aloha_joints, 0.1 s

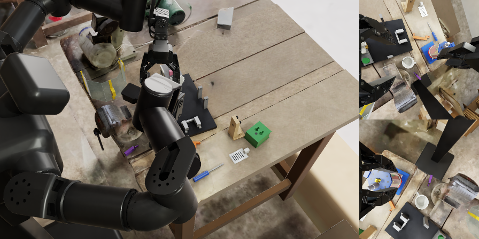R joints -119 -41 110 -129 -35 48 66, 346 -93 166, -7 4 -100, 86 52 -5, 41. L joints -98 42 -92 -98 29 26 -81, 436 76 186, -24 -33 -91, -87 48 5, 84. Camera 103 -640 1211, 27 47 -84, 87 -49 0
[-1.718, 0.736, -1.603, -1.714, 0.511, 0.451, -1.412, 0.82, -2.079, -0.717, 1.911, -2.251, -0.615, 0.837, 1.159, 0.40]

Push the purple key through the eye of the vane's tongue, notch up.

[-1.718, 0.736, -1.603, -1.714, 0.511, 0.451, -1.412, 0.82, -2.063, -0.694, 1.938, -2.235, -0.539, 0.676, 1.198, 0.31]
